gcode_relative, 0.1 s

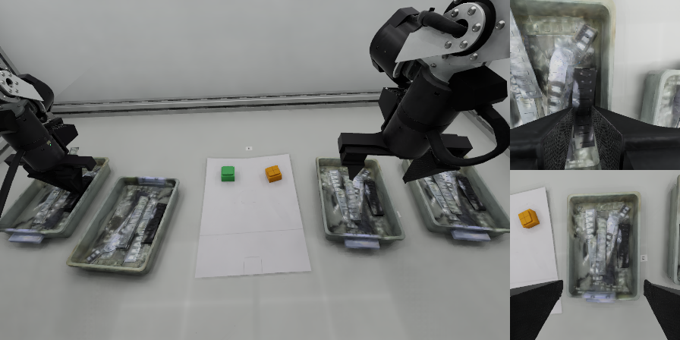R 302 -225 148, 17 -2 -99, -11 -99 0, 87. L 388 376 44, 1 0 -100, -9 -100 -1, 21. Camera 35 -21 456, 69 0 -73, -3 -100 -3

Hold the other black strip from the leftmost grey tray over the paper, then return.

T1 G91 G1 X0.0 Y0.0 Z0.0 A0.0 B0.0 C0.0 S87.6
T2 G91 G1 X-0.2 Y0.0 Z-1.9 A0.0 B0.0 C0.0 S10.5
